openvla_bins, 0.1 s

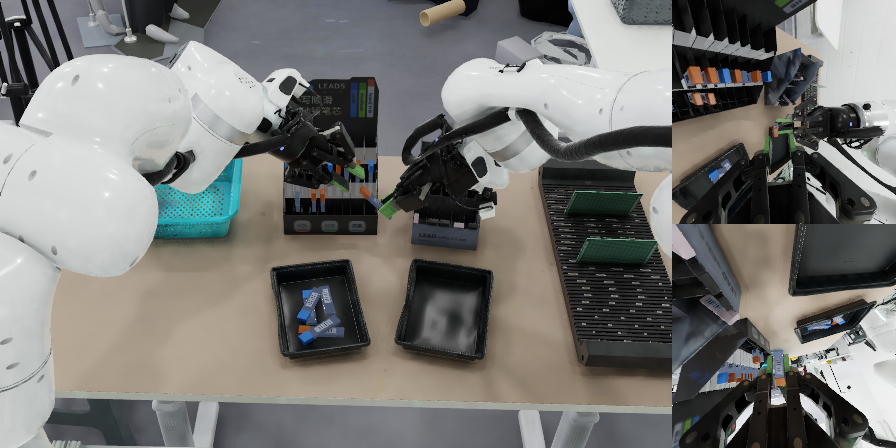R 89 -31 1291, -67 54 51, -16 56 -81, 15. L 23 -76 1260, 74 45 50, 67 -54 -51, 27. Camera 968, 0 -74 -68

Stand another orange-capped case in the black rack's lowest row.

128 128 128 128 128 128 1 130 131 131 128 128 128 83
